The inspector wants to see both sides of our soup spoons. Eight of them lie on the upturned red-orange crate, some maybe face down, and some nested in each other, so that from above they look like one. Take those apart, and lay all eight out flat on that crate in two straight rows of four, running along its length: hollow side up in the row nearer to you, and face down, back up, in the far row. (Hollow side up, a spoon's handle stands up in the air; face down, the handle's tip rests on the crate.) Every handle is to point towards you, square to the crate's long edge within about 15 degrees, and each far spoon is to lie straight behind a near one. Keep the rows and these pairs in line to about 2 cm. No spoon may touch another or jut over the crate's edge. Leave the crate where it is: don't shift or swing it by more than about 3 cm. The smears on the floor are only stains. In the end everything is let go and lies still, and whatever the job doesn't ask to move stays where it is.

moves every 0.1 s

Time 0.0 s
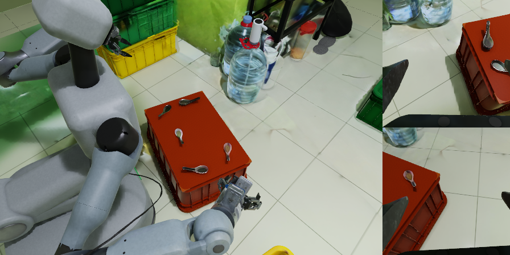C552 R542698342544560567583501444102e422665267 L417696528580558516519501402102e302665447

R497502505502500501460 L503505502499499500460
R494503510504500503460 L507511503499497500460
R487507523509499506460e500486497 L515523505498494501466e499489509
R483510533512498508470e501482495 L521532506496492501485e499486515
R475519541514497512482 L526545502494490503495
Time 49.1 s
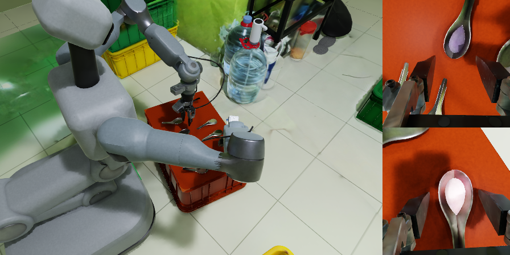C552 R540766424504593538600499492057e529635329 L487750451498598479431514571046e425633513

R502506501e502497510 L495488501490475491500e444516528
R502503500e502494509 L495489499488475492500
R502501499 L495489498486475493500
R503500499500500500471 L496489499485475495500
R502500500500500500471 L495490500484476495500
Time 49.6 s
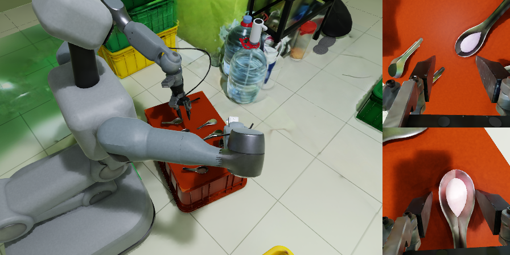C552 R540768424503592538600500492044e529634331 L487745452525589462410536526045e397641523

R502496500500500499478 L496490501483477496500e445523506
R502491500500500499491e499489502 L495490501482477497500e446524502
R499480501500500500491e497483499 L497489501480478497500
R498472502499500500491 L496490501479479498500
R494471506 L497492502481482499500
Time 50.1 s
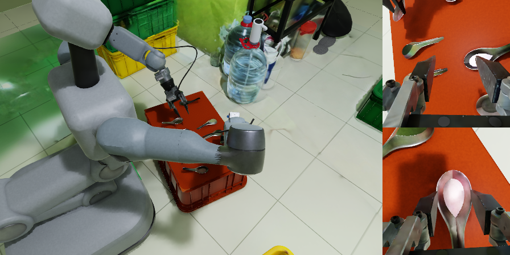C552 R540759425504593537600499492038e528628330 L485739454547572449412541476045e373649523

R490473508 L497492501483485499500
R489482508 L498494500488490499500
R491490508 L498497500492494499500
R495497504e500491508 L499498499496497499500
R498499502e500491508
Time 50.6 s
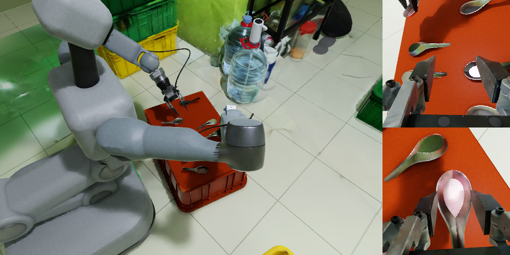C552 R536753428504593538600500492038e527624330 L485737454556562445417537458045e365650521

hold
hold
hold
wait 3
R498496502503500502490 L501499499497498501500
R496492504506501503490 L502497499494497501500
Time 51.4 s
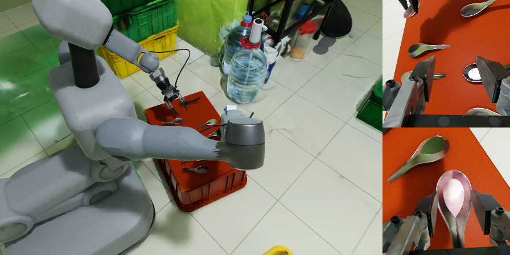C552 R536752428502592540600501492038e527624329 L485736453556561444418535455045e365651521

R493484506513503507490 L504493499488493500500
R487478509518503510490 L506490500482489500500
R486471510522504513490 L506489499477487501500
R482467512525504515490 L507487499474486502500
R482468511526504517490 L507487499473487502500
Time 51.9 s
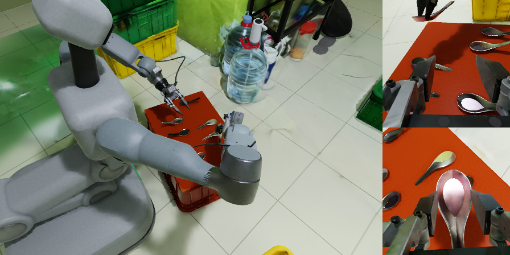C552 R528738434487569571596527491038e522630312 L488729452568538438430511430045e363654520

R481469511525503517490 L507488499472489502500e498516497
R485469511524503517490e491529478 L507489498471491502500e502519498
R485468511524503518490e494531485 L507488498471493502500
R485469510525502519490 L507488498471495503500
R484470510525500518490 L508487498470496503500
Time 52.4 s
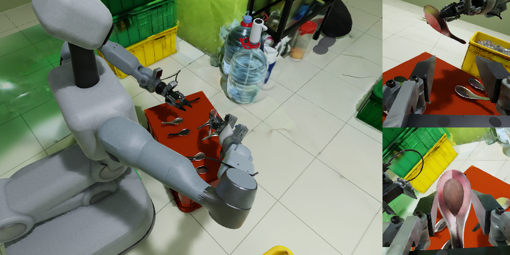C552 R518719441473523594581558509038e519643305 L492722450576506436441468426045e365662519

R485472510523499518490 L507487498470498502500
R485471511523499518490 L507488498470500502500e511531494
R486475509521499516490e504535513 L509489497472501502500e511533492
R486480508518498514490e502536512 L510489497473502502500
R493486506513499510490 L513489492480502501500
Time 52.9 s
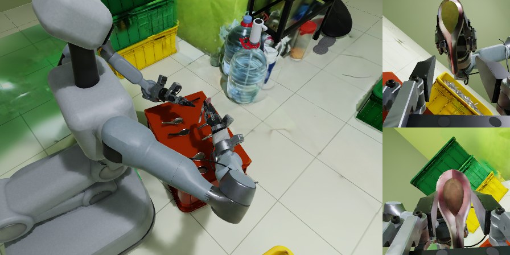C552 R510704446470479593561570535038e522657311 L496714448576476439442434453045e372675517

R496492504508499506490 L517490489486502500500
R500498501503500503490 L520489485493502500500
L522491484
L519490487e509510496
L515489488e507510496
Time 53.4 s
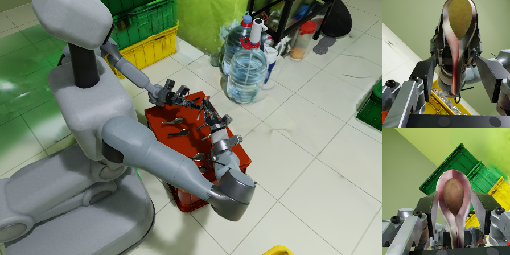C552 R510702446470474592558571539038e523660313 L505711441575472440442429460045e379681516

L509494493
L505496495
L502498498
L501498499
L501498499499500499463
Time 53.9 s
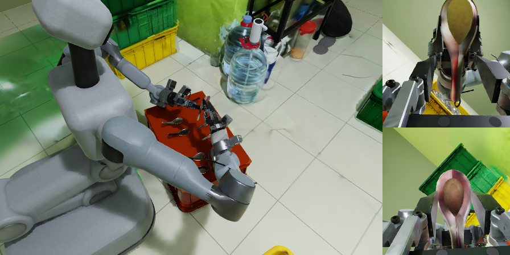C552 R510702446471474592558571539038e523660313 L506710440575471440441429460040e380682515

L501498499499500499463
L501499500500499500474
L501499501500499500492
L501499501500500500492
L500499501500500499492
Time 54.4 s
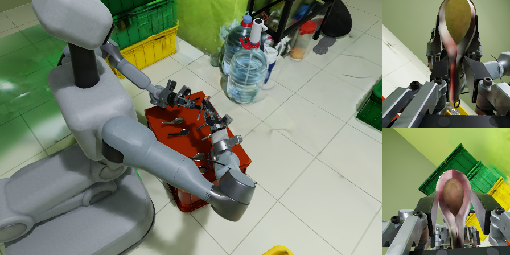C552 R510702446471474592558571539038e523660313 L507709439575471441442429460017e380683515

hold
hold
hold
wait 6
R500500499500500500521
R500500498500500500521
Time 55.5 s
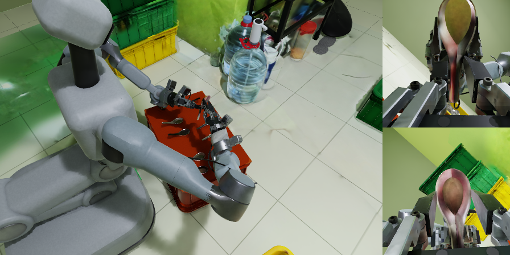C552 R510702446471474592558571539046e522660313 L507709440575470441441430460017e380682515

R501502494500500500517 L498502503500500501490
R502503491500500500506 L494505506501500502490
R505507481499500500500 L492512512504500507490
R507510473497500500500 L490516514507500512490
R506517469490500501500 L494519518511499517490
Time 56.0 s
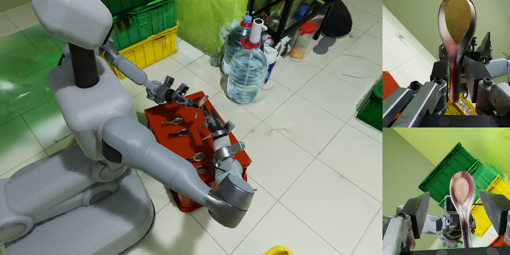C552 R512706437471477593558573536058e519658307 L504715446579485440451426454017e375676517

R503520469485500502500e480484464 L497521519514499521490
R498519472478501502500e473478456 L499521519516499523490
R493520476473502503500 L500520519516498524490e482477503
R489517478471503504500 L500520518516497523490e489484502
R486518480470504504500 L502518519516497523490
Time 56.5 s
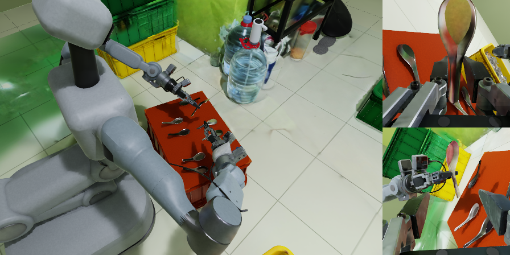C552 R512721423476522594555584495058e506647287 L504729457577536447488428432017e368664520

R486518480471506503500 L502519519517497523490
R486517481472507502500 L503517520518496522490
R486517480472508502500 L502519518517496522490
R486517481472509501500 L503519518517496522490e537502504
R486518481473510499500 L504521520518495522490e547503502
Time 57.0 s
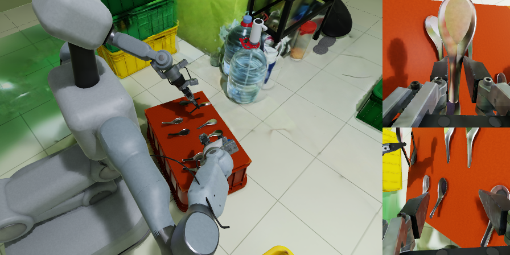C552 R508734410489569572545568442058e495644278 L504741469555578471522453414017e380661522

R486518481473511499500 L504520521519494521490
R486519481473513498500 L503521522519494521490
R487519482474513496500 L502524522519494521490
R485520481475514495500 L503527520516495517490
R486521480475514494500e546521547 L502529517513496514490
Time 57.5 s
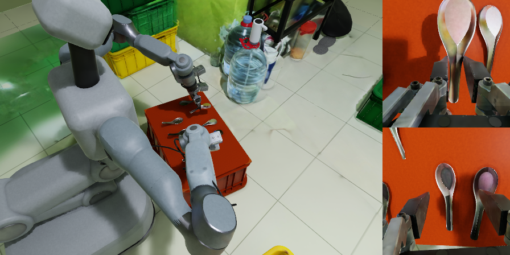C552 R505746398511595530526527407058e507645289 L505753478526597502541491409017e407662519

R485521481477513494500e543527552 L499532513509497509490
R485519485481512495500 L500533507505498505490e520506492
R490513490487508496500 L497530504502499503490e510505495
R495510493492505497500 L497524502
R499505497496503499500 L498514502
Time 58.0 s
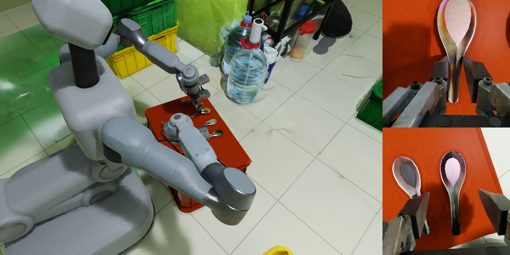C552 R501753391521598503511500401058e522654310 L506765481520598509544500410017e415664516

R499502499e506494509 L497509500
Re504490506 L499504500500501501528
R502499501 L498504499500501501528e505492500
L498503499500500500523e504492500
L499501502501500500507
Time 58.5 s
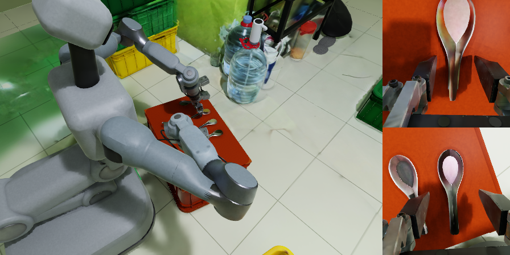C552 R501753391521598502511500401058e523652312 L505767481519598509544499410043e416663516

hold
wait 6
R502503500 L500495500
R504506501 L500490500
R509514501 L499480500
R511521500 L499473502500501499500
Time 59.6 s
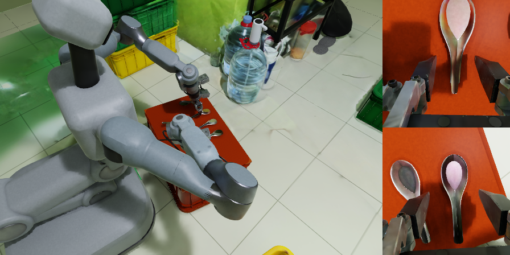C552 R503757392521598503511500401058e523653312 L504762481519598509543500410043e414660517

R513525499 L495471510501505497515
R513526499499499500500 L488473517501508496515
R511522498 L478483528501512494511
R507518497 L473490534501515492500e440483514
R502511499 L469498535501514493500e440483510
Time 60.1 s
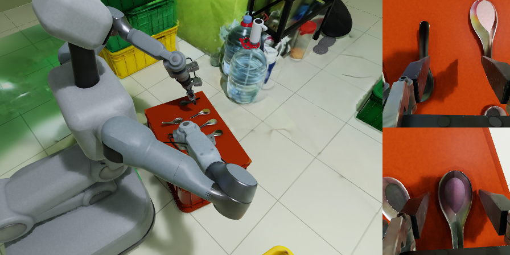C552 R509767392521598502512500401058e523655313 L496753495531595507525499403058e396653523

R500506499 L472500531502513493500
R499503499 L480501520501509495500
R499502499 L485501512500506498500
R499501499500500500470e502496503 L493501503500503499500e494490500
R499501499500500500470e502496503 L496501501e500491501
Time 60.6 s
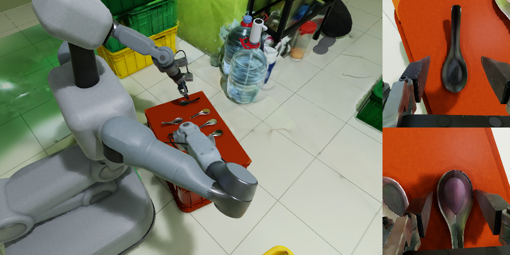C552 R509768392521598502511500401044e524655314 L489753503537593505513501401058e381649524

R500500499500500500478 L500499498
R499500500500500500492 L501500498
R499500500500500500492
R499500500500500500492
R499495500
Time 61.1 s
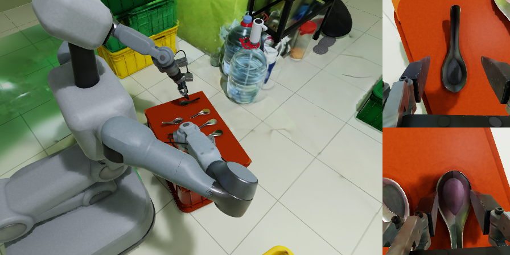C552 R509768392521598502511500401037e524654314 L489753503537593505512501401058e381648524

R499490500
R499479502
R499471504 Le508484501
R497470510 Le510480501
R496473513 L499498502
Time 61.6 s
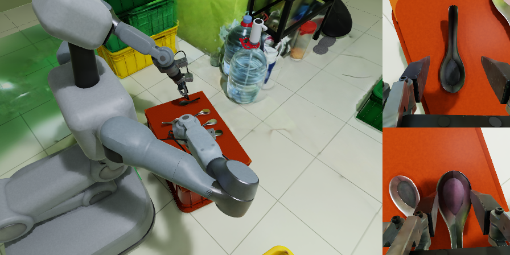C552 R508757394521598501511499401037e524651314 L489753503538593505513500401058e384644524

R495482513
R497489512
R497496506 Le506489500
R499498502 Le506489500
hold
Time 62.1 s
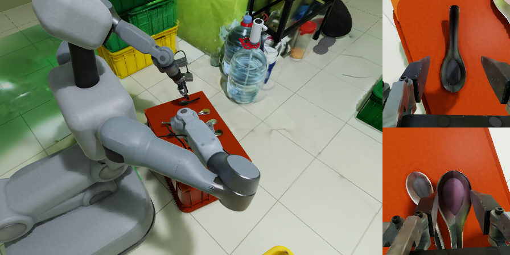C552 R507753397521598502511500401037e526650317 L489753503538593505513500401058e385641524

hold
hold
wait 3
R498500507500498500490
R496500513500496500490
R491500527500492500490
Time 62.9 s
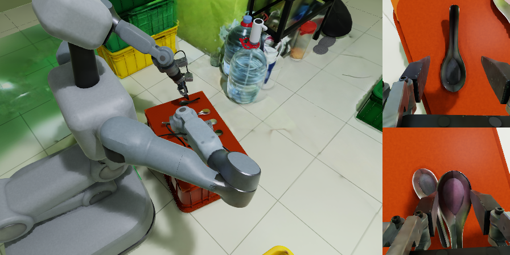C552 R506753400521598503514500401037e526650319 L489753503538593505513500401058e385640524

R488501538500489500490
R485501550500486500490
R484502553499485500490
R485508548500486500490
R488514540500489500490e501515540
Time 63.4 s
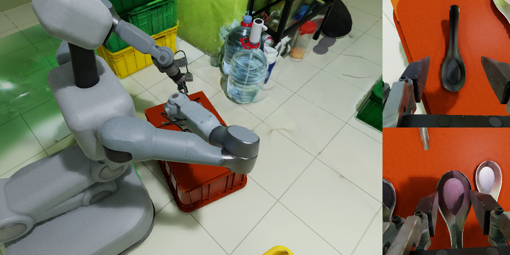C552 R497754424520598508539500408037e531654345 L489753503538593505513500401058e385640524

R493523524499494500490
R496529513500497501490
R499528503
R499524499
R499515499
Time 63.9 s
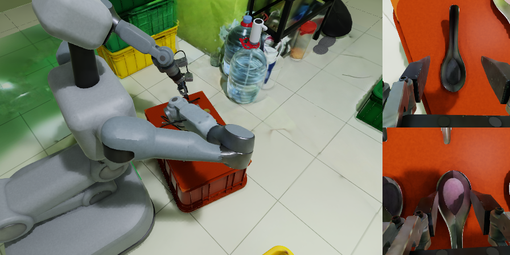C552 R495765429519598510543500410037e530661352 L489753503538593505513500401058e385640524

R499509498
R500505500499500500522
R500504500499500500522e501496506
R500503499500500500518e501496504
R501501500500500500506
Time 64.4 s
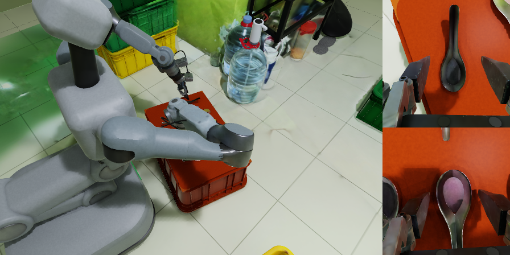C552 R495767429519598509543500410057e530660354 L489753503538593505513500401058e385640524

hold
hold
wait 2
R501496500 L498504500
R500491500 L496507500
R500481500 L491516499
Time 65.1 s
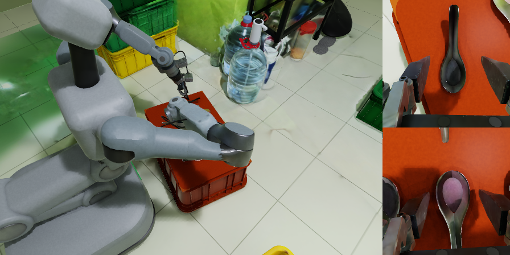C552 R495765429519598508543499410058e530659352 L489754502538592505512500401058e385641524

R500473500501499500500 L487522499e503499500
R503468498506498502486 L483527499e504499500
R505468495510497505486 L484527500
R508474489516495508490 L489522500
R510478488522493510500e476495399 L491519500
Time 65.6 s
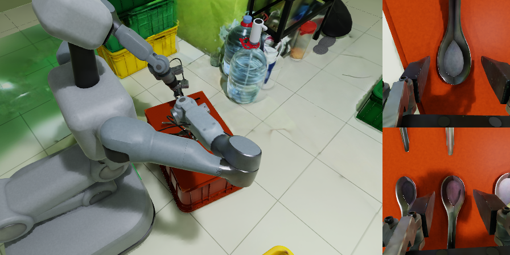C552 R499751428509596528548520415045e528652330 L483765502538592505512500401058e386642524

R512483481524494511500e459498391 L496511501
R511485480525494512500 L496507501
R512487478525494512500 L498503501
R516488478525494511500 L498503501e506494500
R518491477525495510500 L498502501500500501471e507493500
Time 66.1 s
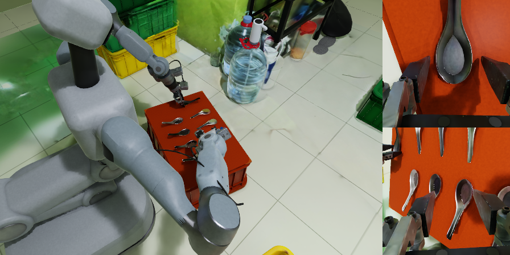C552 R504741421484571569550565444045e507648289 L483767501538593504512500401054e387642524

R520491477525496510500 L499501502500500501471
R520492476524496510500 L500495502500500500478
R521493476525497510500 L499491501500500500493
R522493477526497509500 L500480500500499500493
R521495476525497508500 L501473499501499500493
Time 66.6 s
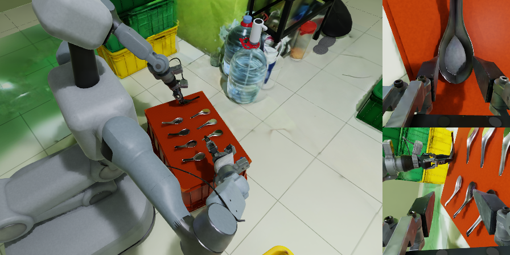C552 R512731412468525591539591489045e505651286 L482762501537593505513500401037e386639524

R521495477525498508500e515530519 L506470494
R520496477525498508500e514539522 L506473489
R518497480523499507500 L506482489e506486499
R517497483520499506500 L506490491e510487498
R512499488513500504500 L502497497
